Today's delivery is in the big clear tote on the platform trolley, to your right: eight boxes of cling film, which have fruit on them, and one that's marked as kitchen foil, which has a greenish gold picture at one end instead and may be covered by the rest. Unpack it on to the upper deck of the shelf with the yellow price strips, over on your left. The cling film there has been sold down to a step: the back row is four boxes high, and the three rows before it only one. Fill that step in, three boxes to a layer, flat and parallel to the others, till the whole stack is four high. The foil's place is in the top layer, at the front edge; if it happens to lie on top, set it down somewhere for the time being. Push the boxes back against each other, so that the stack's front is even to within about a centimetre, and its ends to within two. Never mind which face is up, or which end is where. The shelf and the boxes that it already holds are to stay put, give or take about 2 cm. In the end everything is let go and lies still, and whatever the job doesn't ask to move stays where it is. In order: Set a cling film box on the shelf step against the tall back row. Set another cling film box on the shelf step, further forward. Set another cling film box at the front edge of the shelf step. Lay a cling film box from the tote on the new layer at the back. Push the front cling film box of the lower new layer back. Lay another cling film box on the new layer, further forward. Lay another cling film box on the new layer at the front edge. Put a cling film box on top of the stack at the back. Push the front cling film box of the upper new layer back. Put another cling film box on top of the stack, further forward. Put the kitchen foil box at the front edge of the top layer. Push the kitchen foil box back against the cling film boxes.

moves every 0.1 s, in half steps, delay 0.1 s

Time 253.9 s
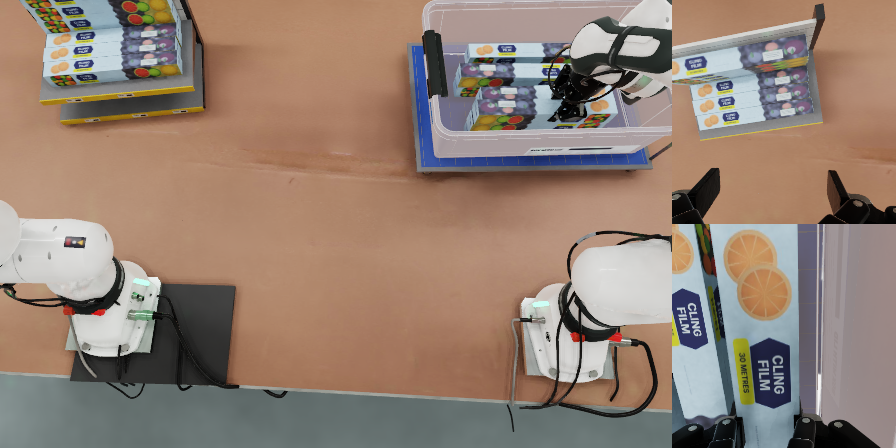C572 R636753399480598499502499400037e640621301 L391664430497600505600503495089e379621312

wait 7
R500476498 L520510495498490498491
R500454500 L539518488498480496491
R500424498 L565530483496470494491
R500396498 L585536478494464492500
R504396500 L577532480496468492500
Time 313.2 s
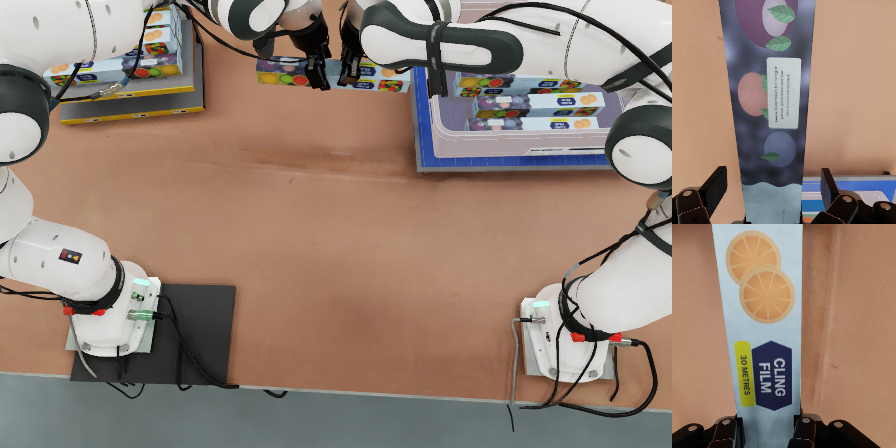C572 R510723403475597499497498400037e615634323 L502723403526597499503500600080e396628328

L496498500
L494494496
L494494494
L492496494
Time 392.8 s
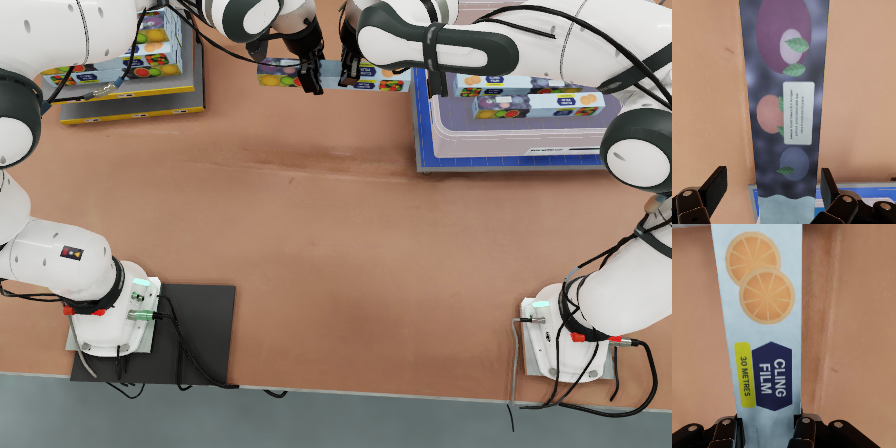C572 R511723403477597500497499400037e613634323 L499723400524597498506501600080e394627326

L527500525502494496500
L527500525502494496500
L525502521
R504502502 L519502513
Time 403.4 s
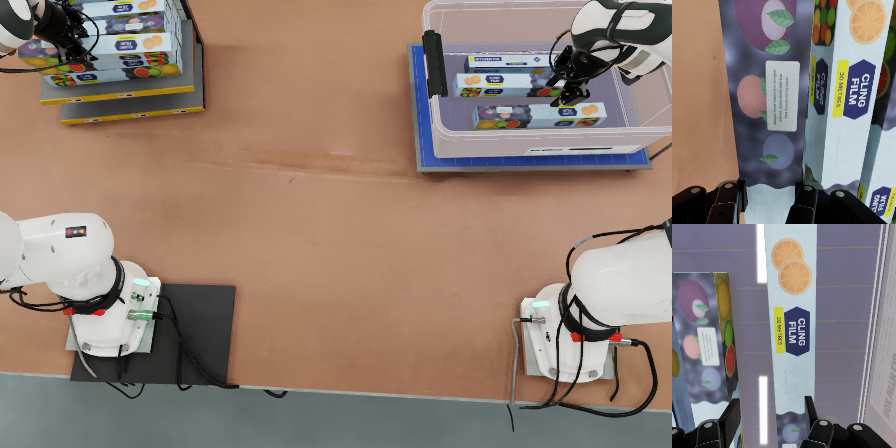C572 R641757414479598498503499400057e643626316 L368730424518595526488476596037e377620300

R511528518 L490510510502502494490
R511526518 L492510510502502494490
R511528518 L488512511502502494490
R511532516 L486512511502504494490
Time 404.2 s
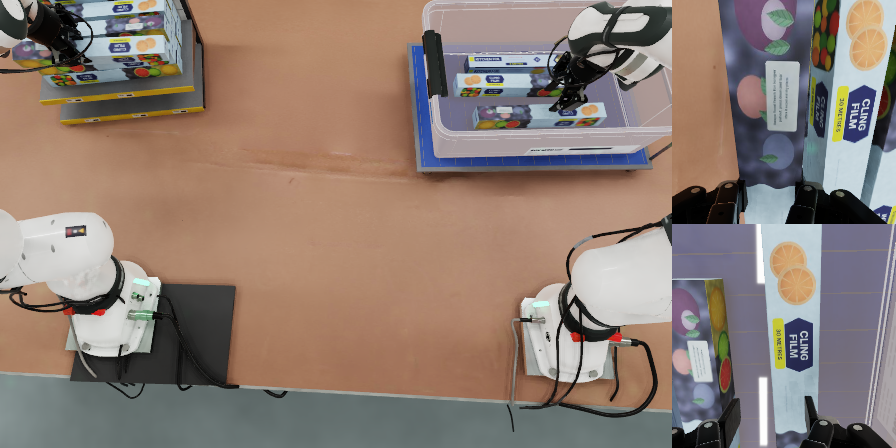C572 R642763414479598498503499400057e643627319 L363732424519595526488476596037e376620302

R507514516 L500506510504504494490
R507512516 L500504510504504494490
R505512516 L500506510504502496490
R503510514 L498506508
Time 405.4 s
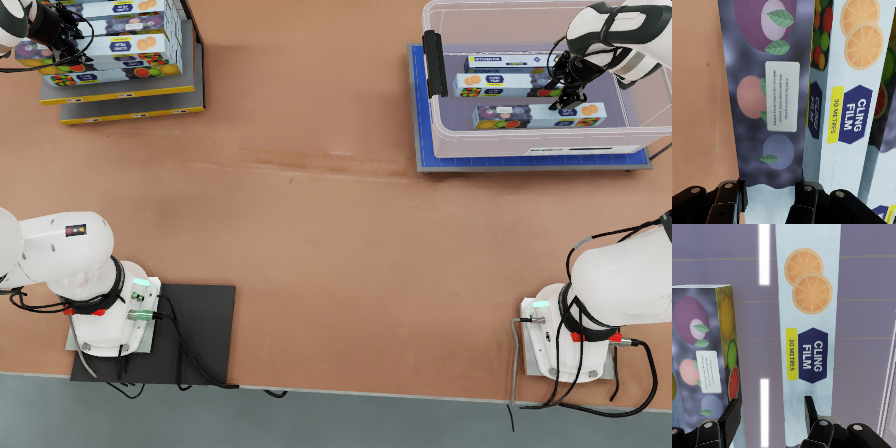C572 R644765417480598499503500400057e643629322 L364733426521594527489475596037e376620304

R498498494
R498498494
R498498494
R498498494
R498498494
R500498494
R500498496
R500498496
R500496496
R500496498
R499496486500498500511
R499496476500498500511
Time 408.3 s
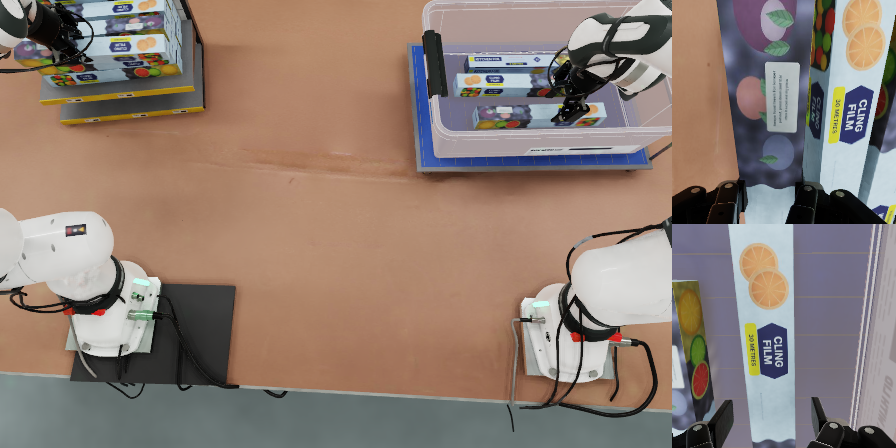C572 R643764409479598498504499400068e643626317 L364733426521594527488475596037e376620303

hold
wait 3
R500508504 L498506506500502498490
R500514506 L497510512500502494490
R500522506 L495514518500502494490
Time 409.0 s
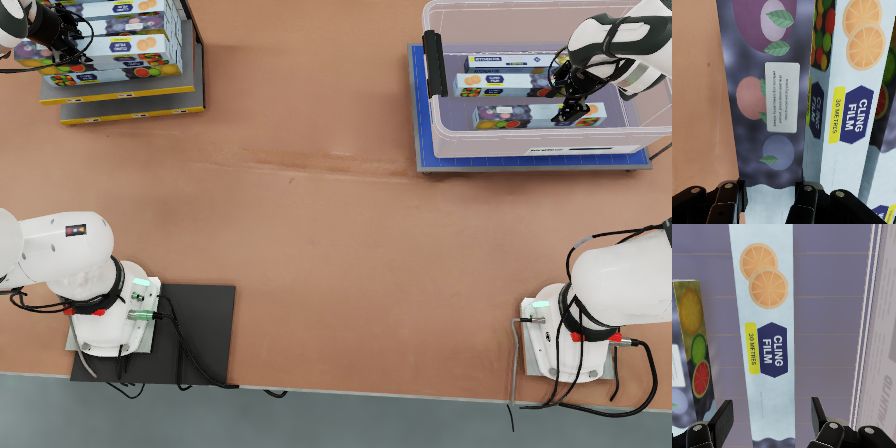C572 R643764409479598498504499400068e643626316 L364733426521594527488475596037e376620303

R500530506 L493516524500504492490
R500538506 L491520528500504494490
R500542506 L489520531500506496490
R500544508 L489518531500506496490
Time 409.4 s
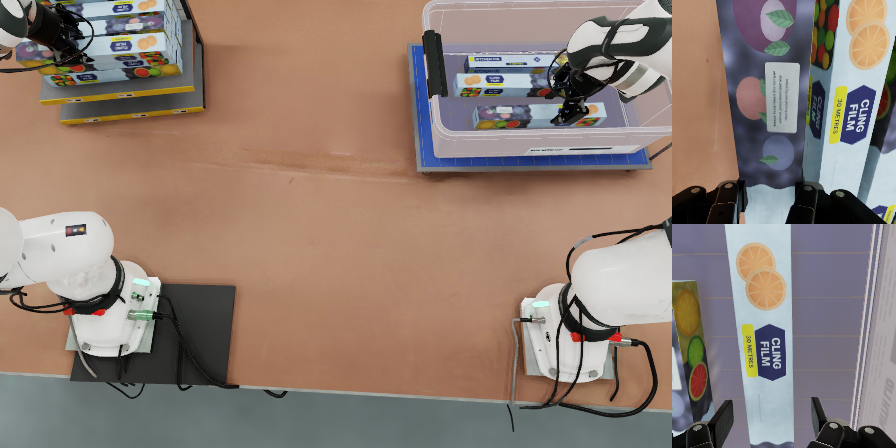C572 R643766408479598499504500400068e643626317 L364733426523593527487475596037e376620304

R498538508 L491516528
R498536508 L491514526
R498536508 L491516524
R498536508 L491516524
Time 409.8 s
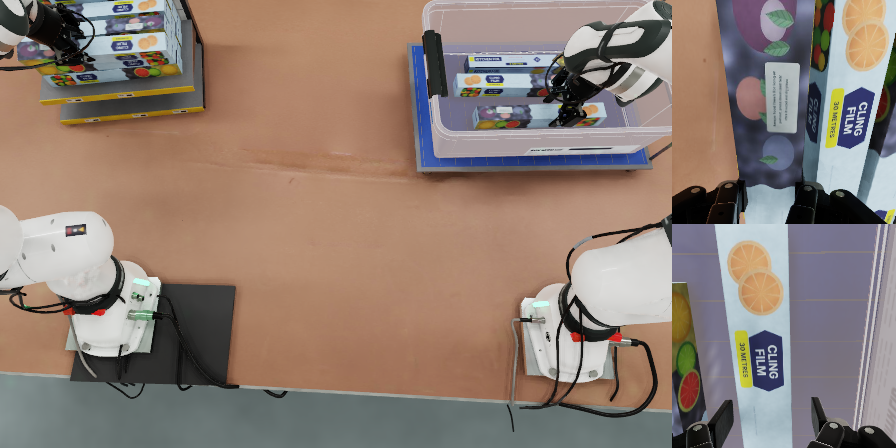C572 R643769408480598499504500400068e643627319 L364734427523593527487476596037e375620306

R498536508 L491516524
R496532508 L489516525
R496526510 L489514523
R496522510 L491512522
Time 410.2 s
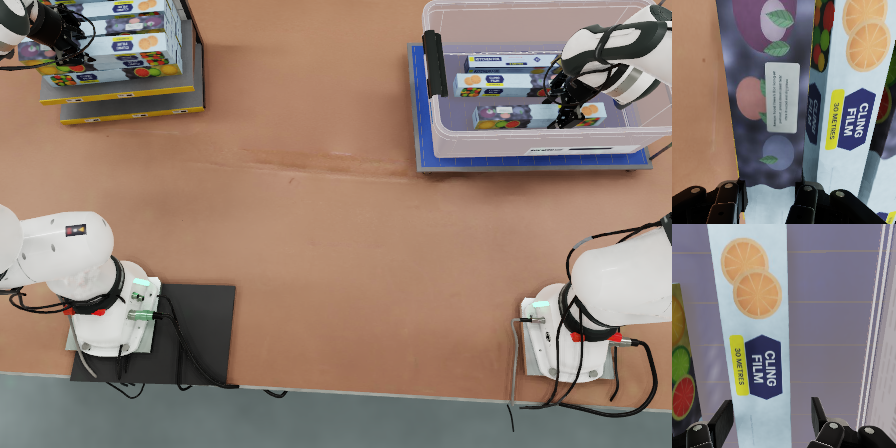C572 R643771408480598499504500400068e643628320 L364735427524593527487476596037e375620307

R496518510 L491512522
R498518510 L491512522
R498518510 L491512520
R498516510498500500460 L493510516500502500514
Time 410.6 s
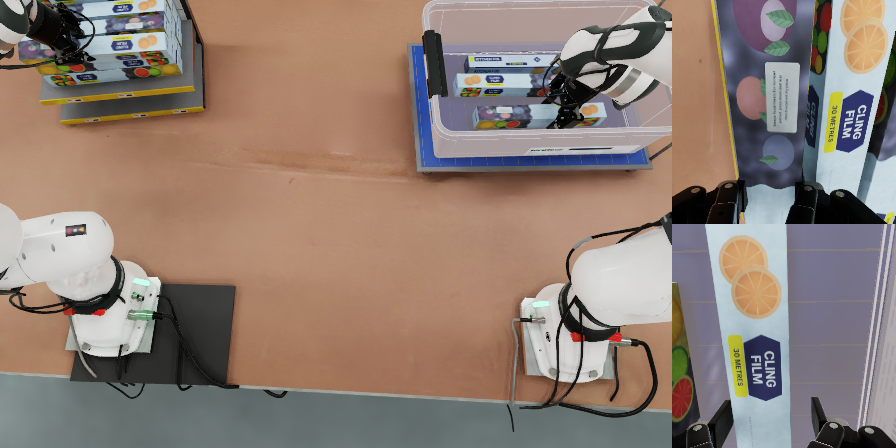C572 R643772408480598499504500400068e643628321 L363735429524593527488475596037e375620308

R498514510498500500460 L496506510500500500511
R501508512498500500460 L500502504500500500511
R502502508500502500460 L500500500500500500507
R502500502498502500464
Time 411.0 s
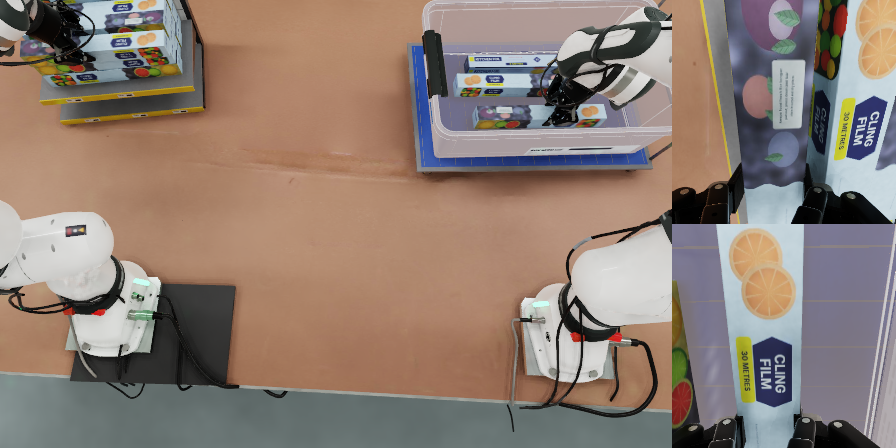C572 R643774409480598498504499400037e643629323 L363737430525593527489475596049e374621311

R502500500498502500463 L502498498
R502500500498502500463 L502498496
L502498496
L502498496
L502498496
L502498496
L502498496
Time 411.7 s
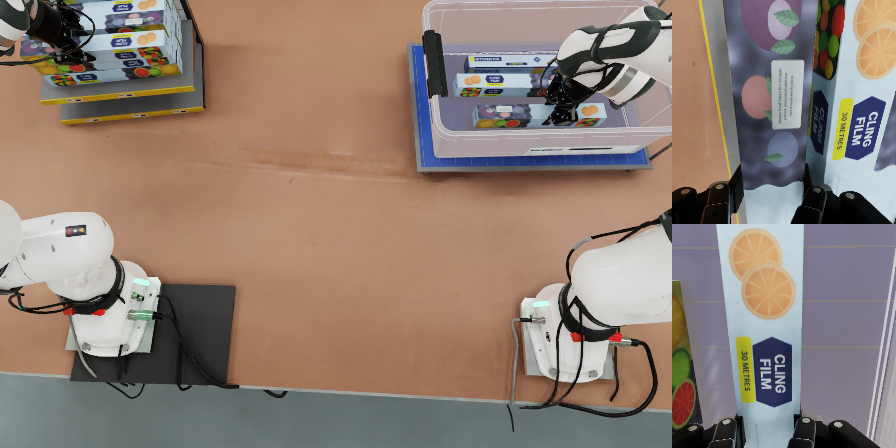C572 R643774409480598499504499400037e643629323 L362737431525593527489475596048e374621311

L502498496
L502498496
R502500496 L502498496
R502500496 L502498496
R502500496 L502498496
R502500496 L502498496
R502500496 L502498496
R502500496 L502498496
R502500496 L502498496
R502500496
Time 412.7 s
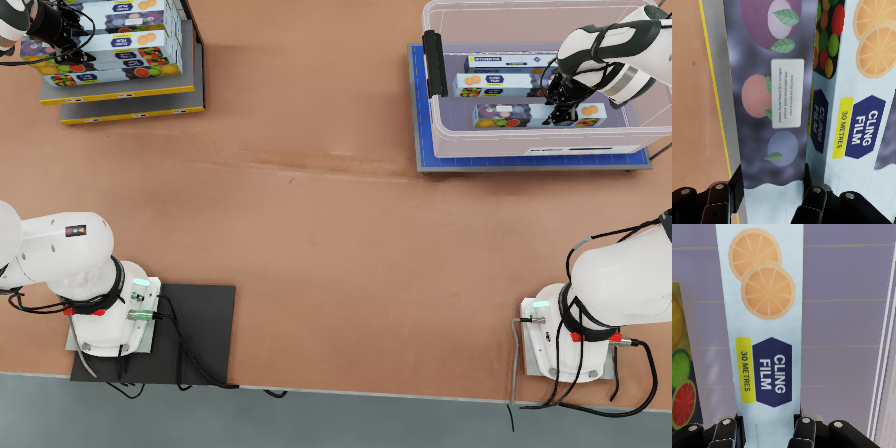C572 R643774409479598498503499400037e643629323 L363737431525593527489475596048e374621311

hold
hold
hold
hold
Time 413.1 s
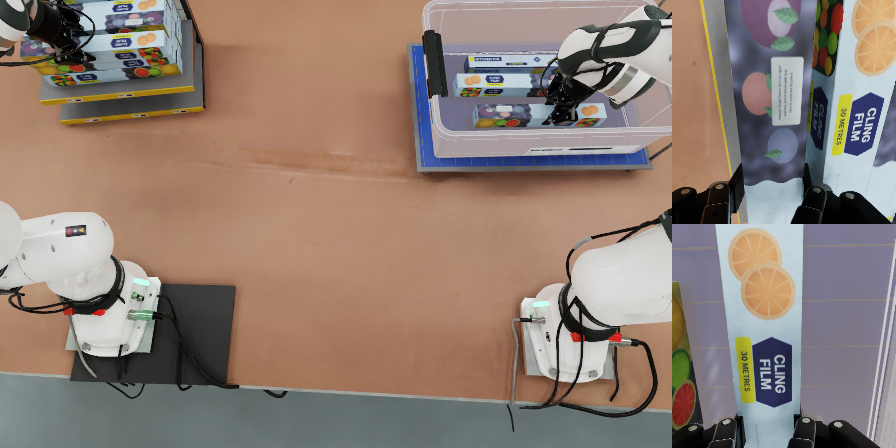C572 R643774409479598498503499400037e643629323 L363736430525593527489475596048e374621310

hold
R502488496 L500494498
R502474496 L500486496
R502460498 L500476492
R500444498 L499466488
R498424502 L501456482
R496404506 L499450478
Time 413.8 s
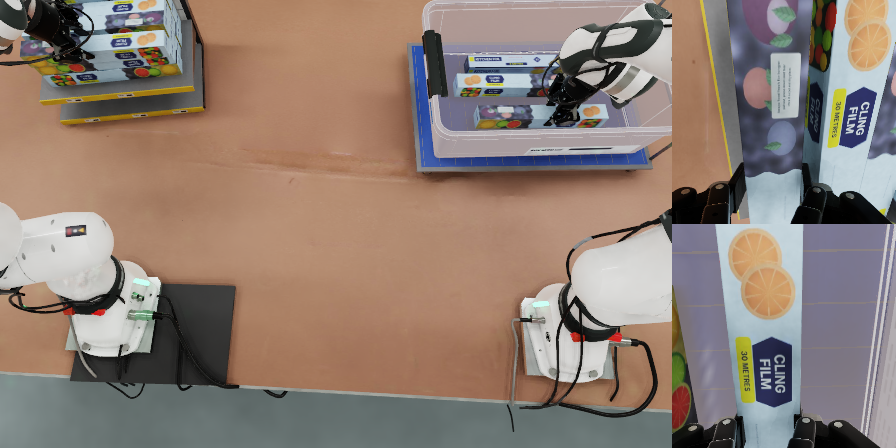C572 R643773408480598496503496400037e643629323 L363734430525593528489474596048e374620309

R496384506506498500490 L497460480508498502500
R496372504508498500490 L493474482520496505500
R496366502508500502490 L493488484530496507500
R496366502506500502490 L497496486536500506500
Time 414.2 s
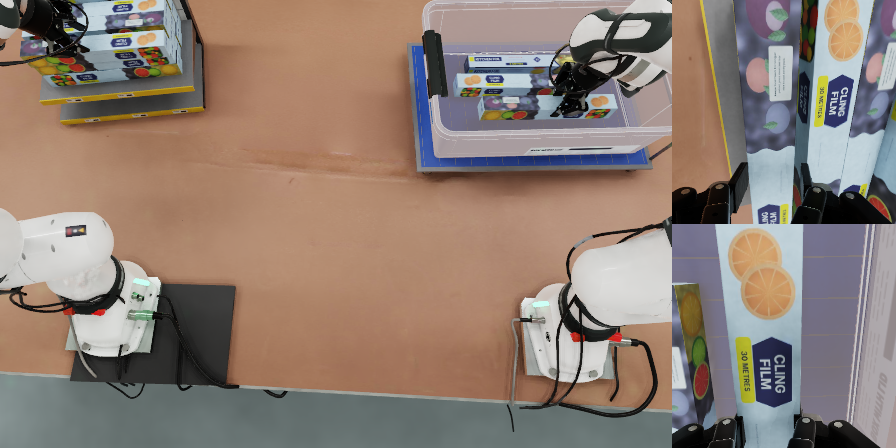C572 R643761409480598495504496400037e643626316 L363727430524591535488467594048e376620302

R496368500506500502490 L504512492524502505538
R496370502506500500490 L506522500512502503538
R494374504506500500490 L509528512504502502538
R494374504506498500490 L507530524502502502525
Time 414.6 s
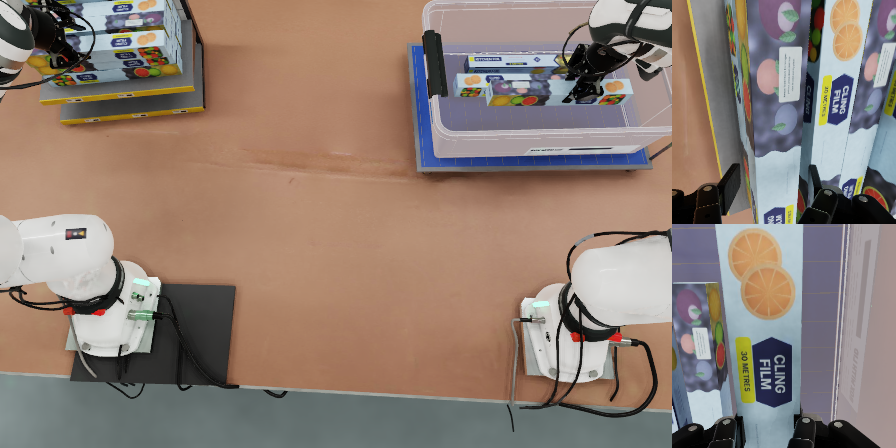C572 R644747409480598495503496400037e643623307 L363729428522586546489456589061e376620297

R492380504506498502490 L503528530500502502512
R494390504506498502490 L500526534
R494414504506498502490 L496520532
R494424502506498502490 L494514536
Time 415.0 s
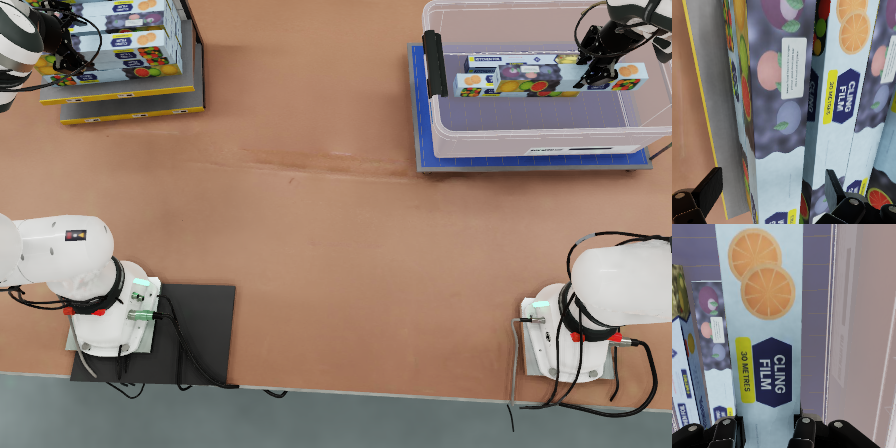C572 R643733409480598495503496400037e642621301 L365731429522586547489454588086e376620299

R492434502506498502490 L494508538
R492436502506500502490 L494508538
R492446504506500500490 L496508534
R492448502506498500490 L496508534
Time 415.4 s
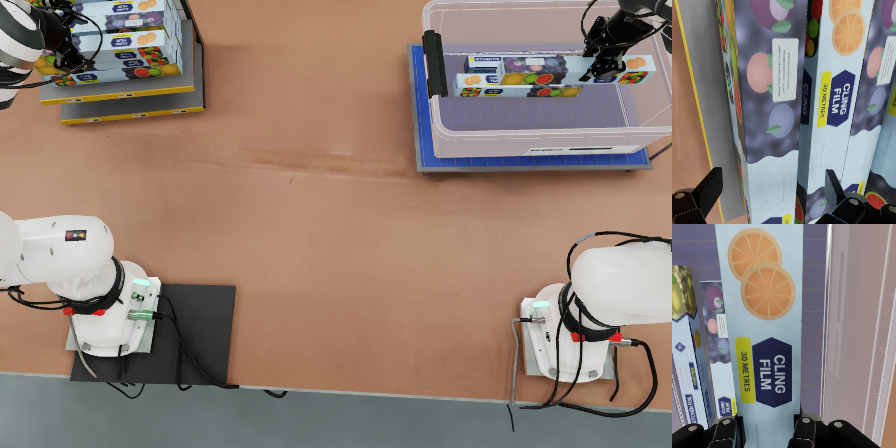C572 R644726409480598495503496400037e642621298 L365732431522586547489454588086e376620301

R492450502506498502490 L496510532
R490448502506498502490 L496508534
R490448502506498502490 L496510534
R490448502506498502490 L496510538
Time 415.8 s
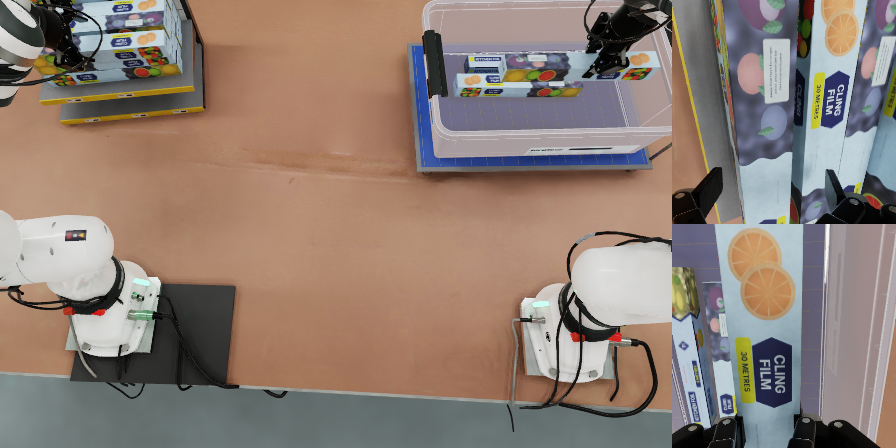C572 R644724409480598495503496400037e642620298 L364732432521586547489454588086e376620302

R490448502508498502490 L494510540
R492452502508498502490 L496510538
R492458502506498502490 L496510534
R492462500506498502490 L497510528
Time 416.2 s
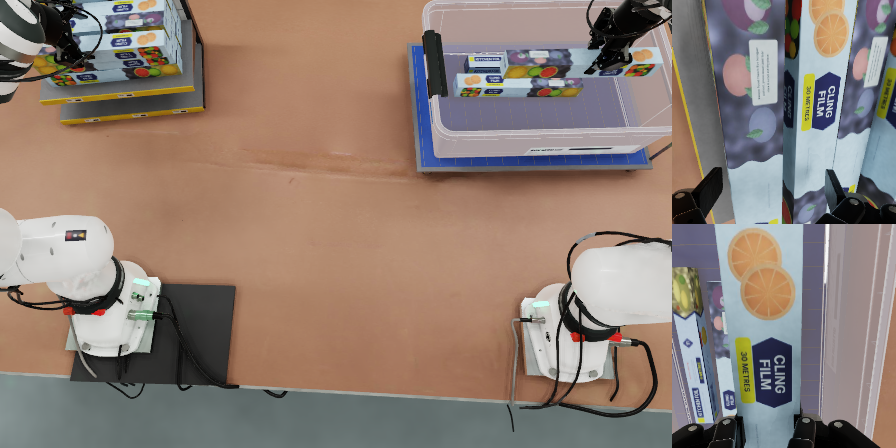C572 R644721409480598496503496400037e642620297 L364731435521586547489454588086e375620304

R492466500506498502490 L497510524
R490468502506498502490 L497510522
R490468502506498502490 L497510522
R490470500506498502490 L497510520
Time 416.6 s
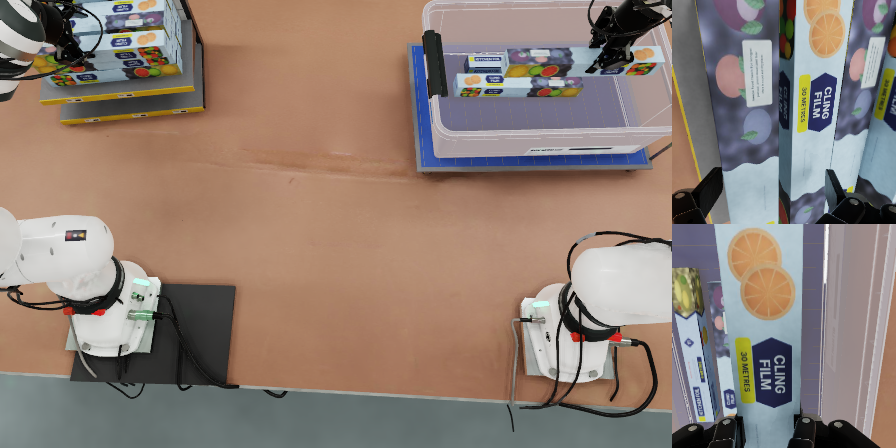C572 R644720409480598496503497400037e642620296 L364732436521586547489454588086e375620305

R490478498 L499508516
R492488498 L498506510
R492500498 L500502504
R494508500
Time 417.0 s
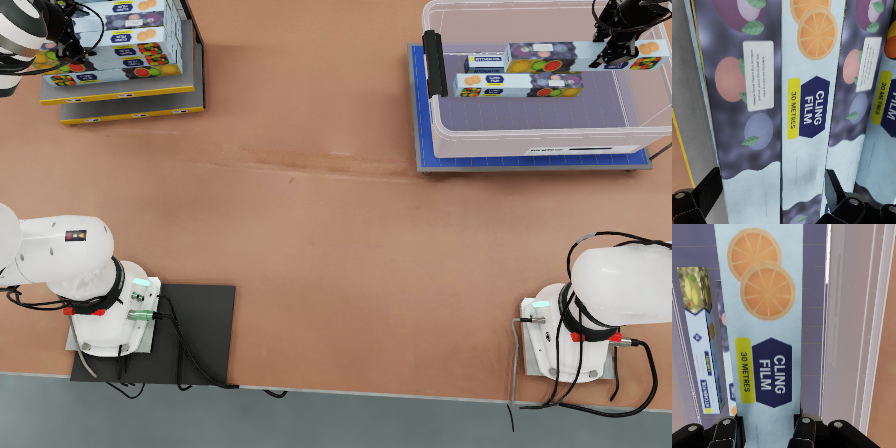C572 R643715409480598498504499400037e641620294 L364733438522586546490455589086e375620309

R496510500 L500496496
R498510500 L502494494
R498508502 L502494494
R498506504 L502494494
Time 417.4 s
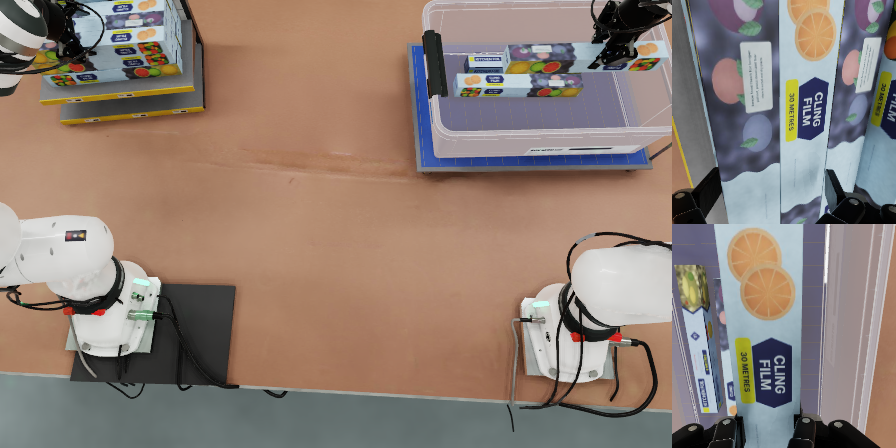C572 R643716408480598498504499400037e641620293 L364733439522586546490455589086e375621309

R498504506 L502494494
R498502508 L502494494
R498502508 L502494494
R498502508 L502494494
R498502506 L502496496
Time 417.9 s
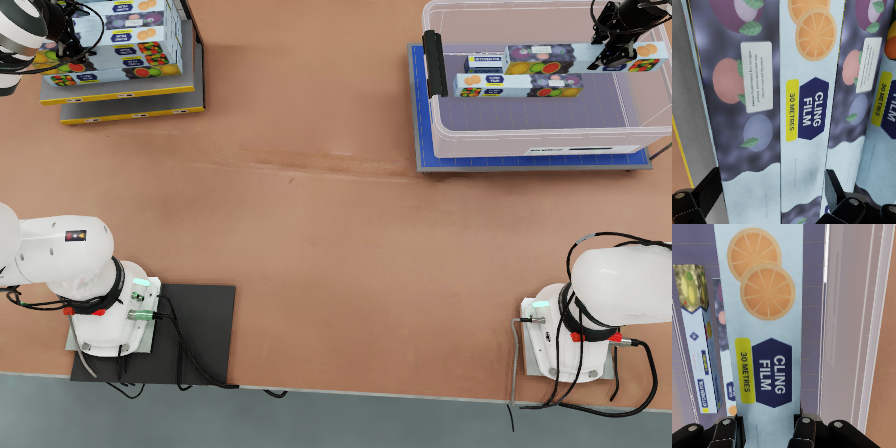C572 R643716408480598498504499400037e641620293 L364733438522586546490455589086e375621309

R500502504 L502496496
R500502504 L500498496
L500500496
L500502496
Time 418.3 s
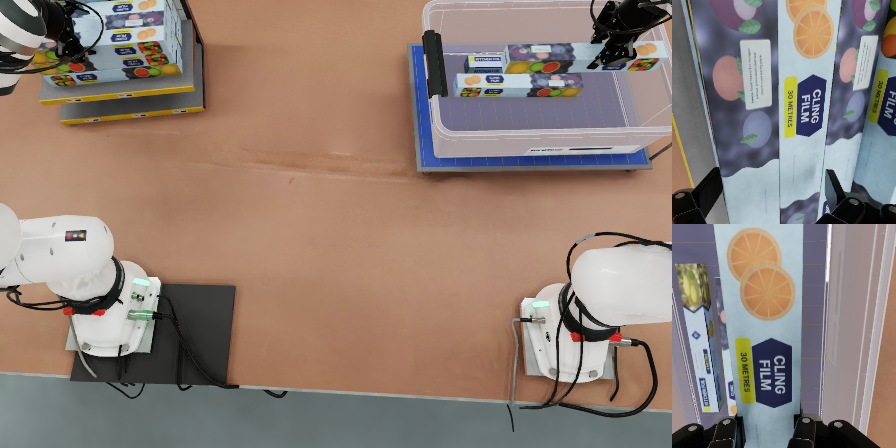C572 R643716409480598498504499400037e641620293 L364733438522586546490455589086e375620309

L500504496
L500504496
L500504496
hold
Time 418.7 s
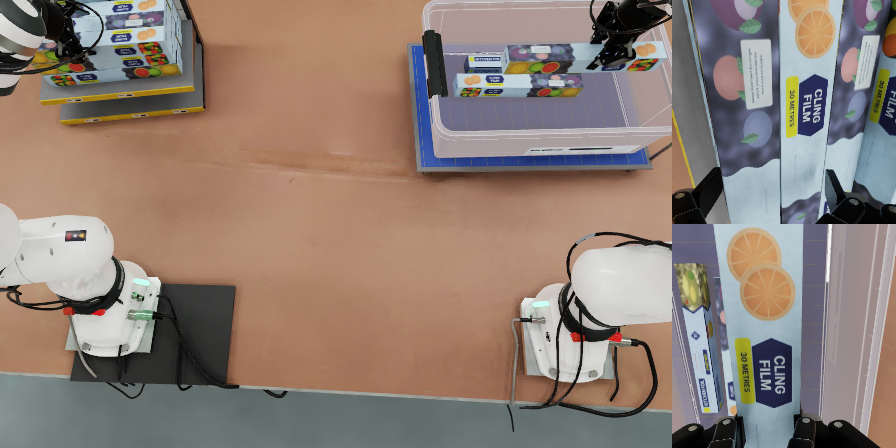C572 R643717409480598498504499400037e641620294 L364733438522586546490455589086e375620308

R480498501 L499496488
R460500500 L501490480
R432500497 L501474472
R412502494500504500490 L502460468
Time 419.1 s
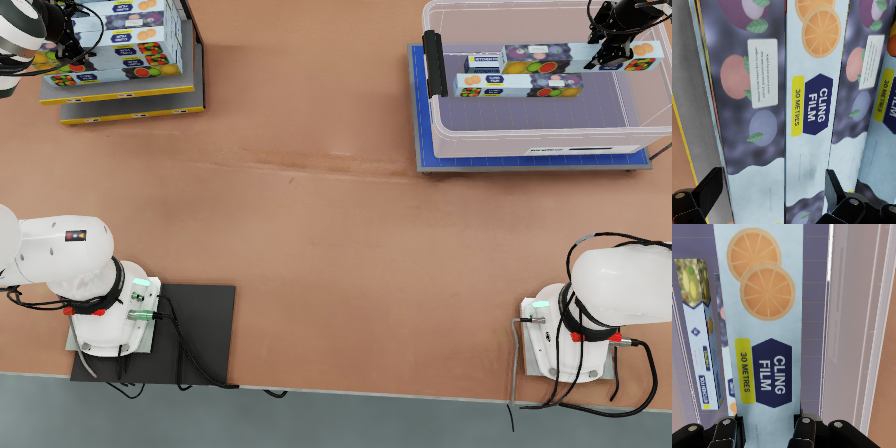C572 R640717409479598498505499400037e641620294 L364732437522586546490455589086e375620307

R416504492 L501458470
R413506486500506498490 L518450465496498500494
R413506484500506498490 L536448462492498500494
R419504482500506500490 L546450462492498500494
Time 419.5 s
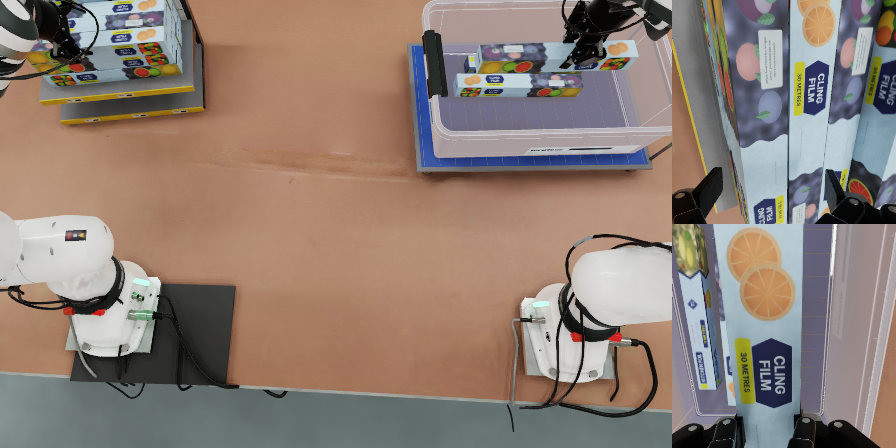C572 R627717410478598498505499400037e640620294 L366726433523585547490454588083e376620299

R419502482500506500490 L564462467490500502500
R421500482500506500490 L575476468488500505500
R419500482500508498490 L583488472486500505500
R441500483500506498490 L559496481488498505500
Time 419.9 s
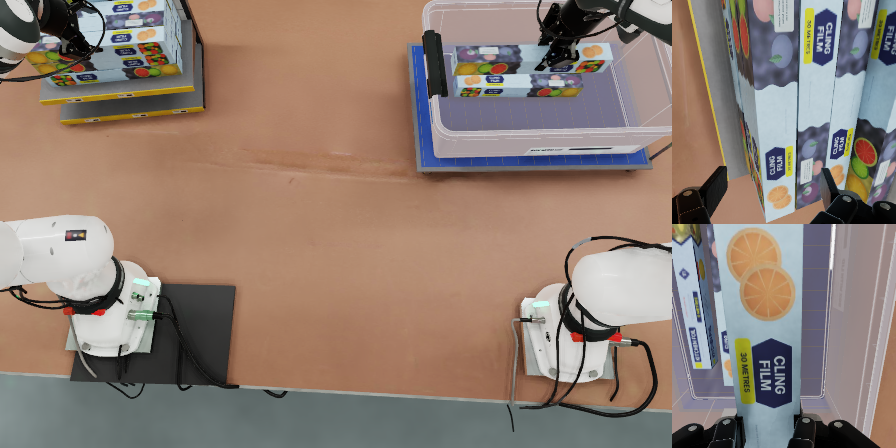C572 R614718409478597498505499400037e638620294 L377720428525587543491457590080e378620291

R439500485500506498490 L559498483488498505500
R437502485500506500490 L561496483488498505500
R427504485500508500490 L575494480486500505500
R441504487500506500490 L559492485490500504500
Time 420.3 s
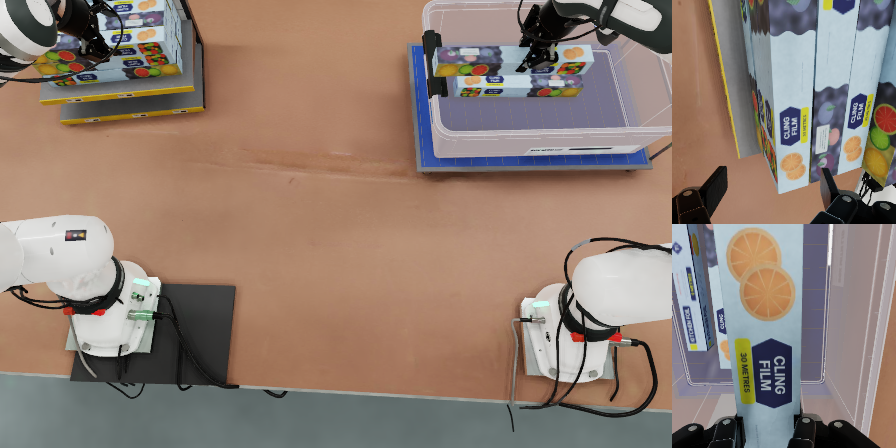C572 R605718408478597498504499400037e637620294 L387719426525588539492461592080e380620289

R437506487 L563488487490500504500
R435506489 L569486487490498504500
R426508492500506498490 L581486486488498503500
R440508493500506498490 L568486493490498502500
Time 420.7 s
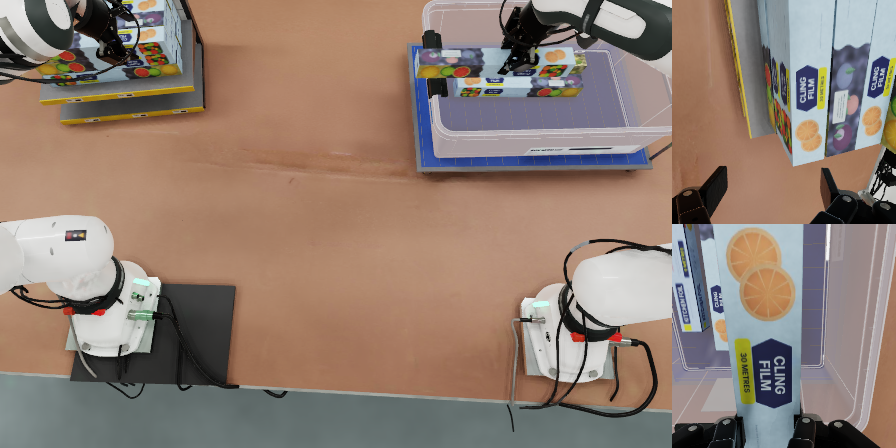C572 R594718406477597499503499400037e636620294 L399718422526590534494466594080e382621287

R436506495500506500490 L570486493490500502500
R432506497498506500490 L572486493488500505500
R424504498498506500490 L584486490488500505500
R436502499 L568486495490500504500
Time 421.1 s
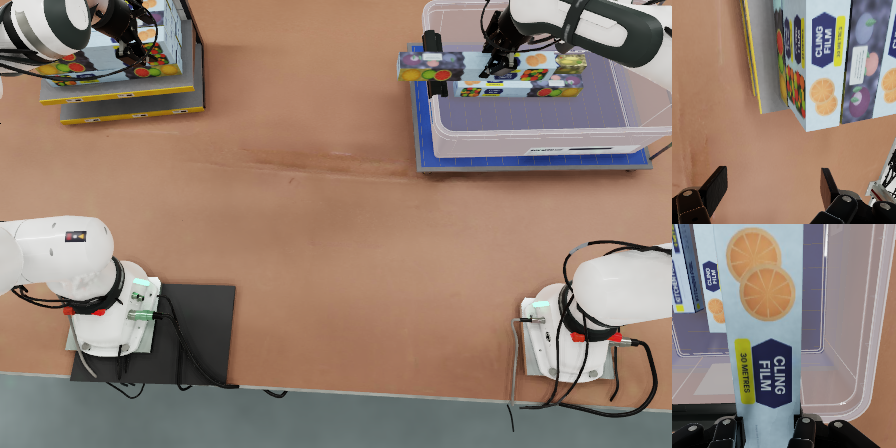C572 R584719405477597499502499400037e634620294 L410717419526592530495470595080e384621286

R432502501 L572488495490500504500
R430502501 L574488494488500505500
R420502502500506500490 L586488494488500503500
R436502501 L570490501490500502500
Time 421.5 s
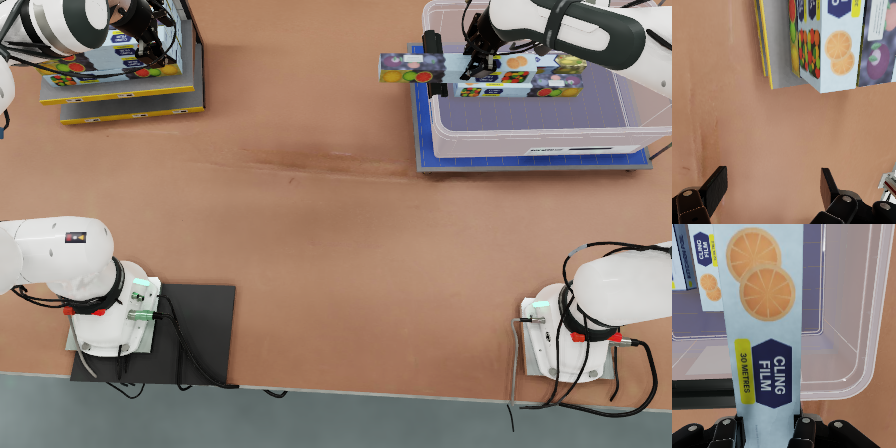C572 R576719404476597499502499400037e633621296 L420715416526593526496474596080e385621285

R434502501 L574492500490500502500
R432502501 L578496502488500505500
R424502502 L590496500486500503500
R440502505 L576498506488500503500
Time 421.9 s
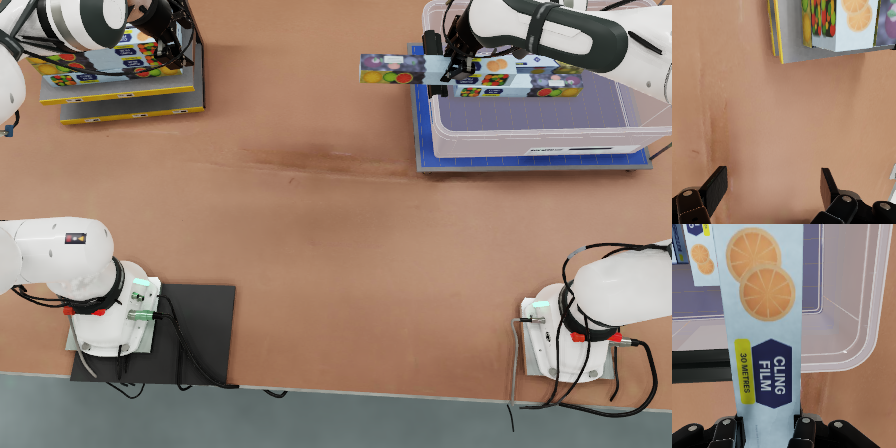C572 R564720403475597499501499400037e631621299 L432713413526594522498478597080e386621285

R438504505500504496490 L580498508486500503500
R436504507502506496490 L582498508486500503500
R428504507502506494490 L594498506484500503500
R442502507502504494490 L579500510488500503500
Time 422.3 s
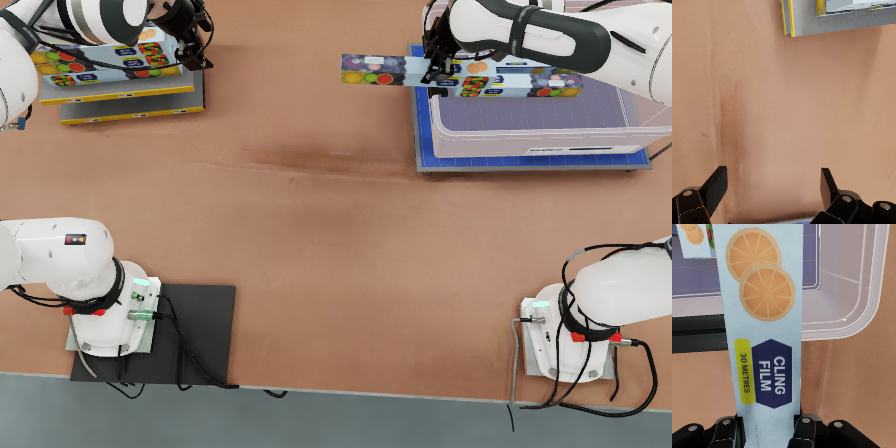C572 R553720402473596498499498400037e629622303 L443711410526595517499482598080e387621288

R438502505502504494490 L582498508488500501500
R434502507502504496490 L586498508488500501500
R426504508502504496490 L596496503486500501500
R440504509 L580498506488500503500
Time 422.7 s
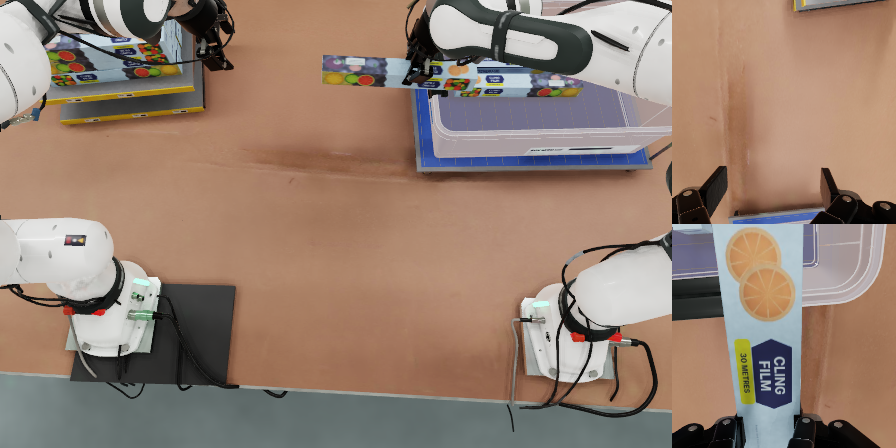C572 R543721402473596498498498400037e627624307 L454710408526596513500487599080e387621292

R436504509502502496490 L586496508488500501500
R432504511504502494490 L588496508486500501500
R424502512504502494490 L598496505484502501500
R436502509504504496490 L582498508488500501500
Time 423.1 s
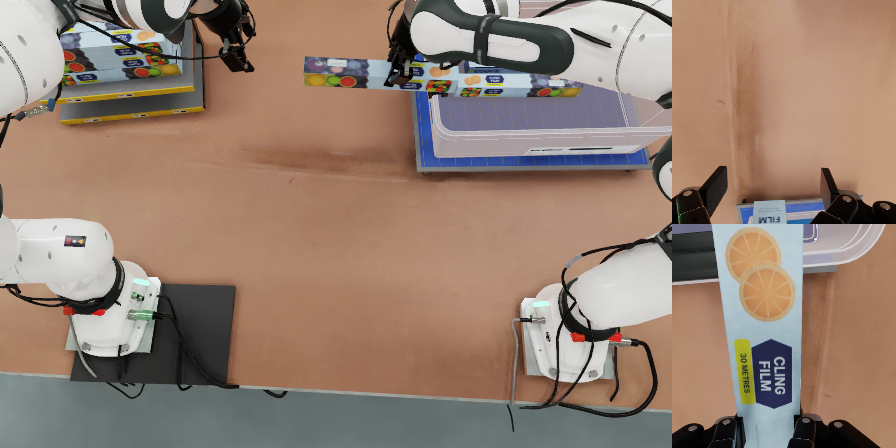C572 R534721401474596498498498400037e624626311 L465709405526596508502491600080e388620297

R436502511 L589502510488500501500
R441502513 L593508510486500501500
R435502515 L602510507486500501500
R449500512 L587510510488500501500
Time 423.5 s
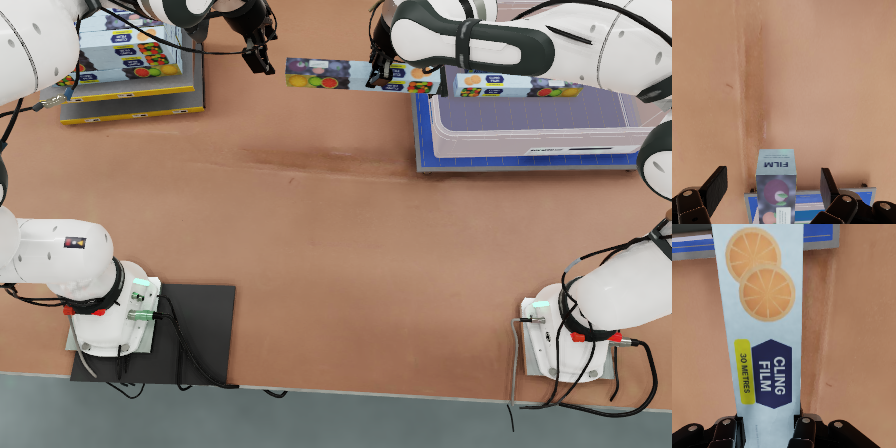C572 R524722401474596499498498400037e621628315 L476709403526597504503495600080e389621305

R451500512 L585524514490500498500
R455500512 L583538518492498498500
R457498512 L583544518494496498500
R466498510 L573538521
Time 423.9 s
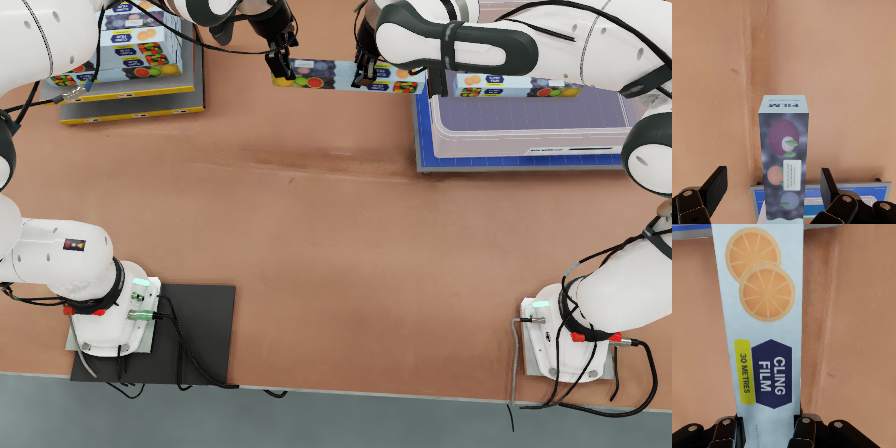C572 R517723402473596499498498400037e618631319 L486712401525597500505499600080e390622313

R472496507 L569536523
R480496507502502494490 L559530525
R484494507502502494490 L555528525
R486494507502502494490 L551524524
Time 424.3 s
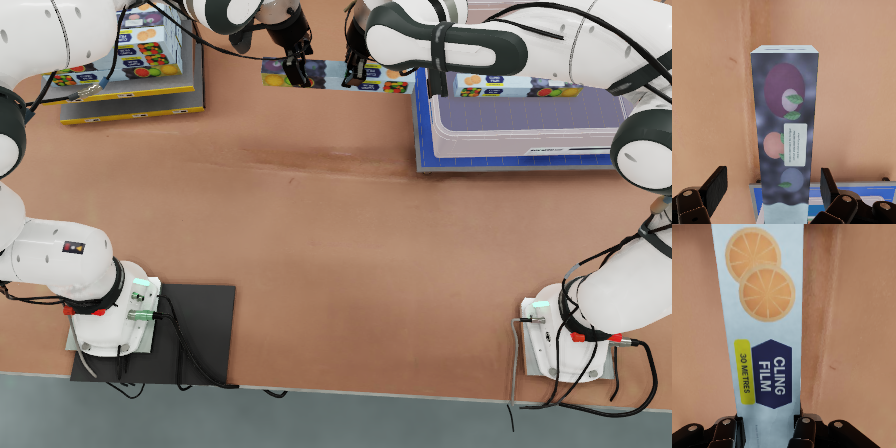C572 R512723402473596499498498400037e616632321 L492717401525597498505500600080e392624320

R490496504500502494490 L549522522
R494496504500502494490 L543518522
R500496504502502492490 L541516522
R502494504502502492490 L539516524
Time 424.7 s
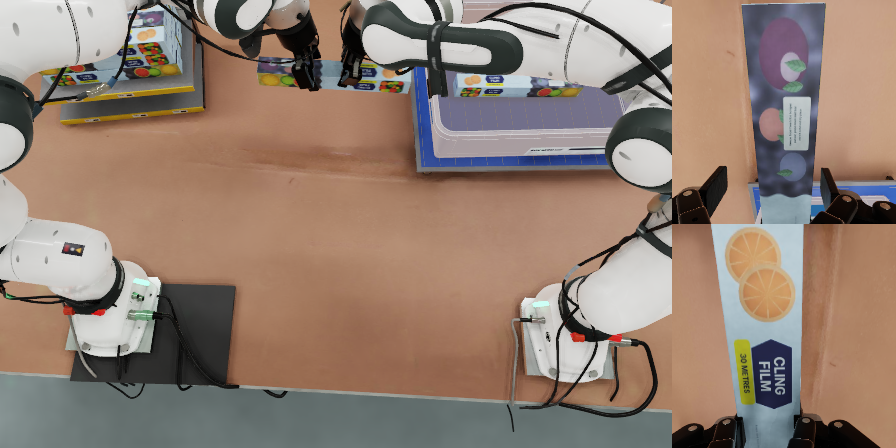C572 R510723403472596499498498400037e615634322 L497720400525597498505501600080e393626324

R502494502502502494490 L539516524
R502494502502502494490 L537516524
R502494502 L533512522
L529510523
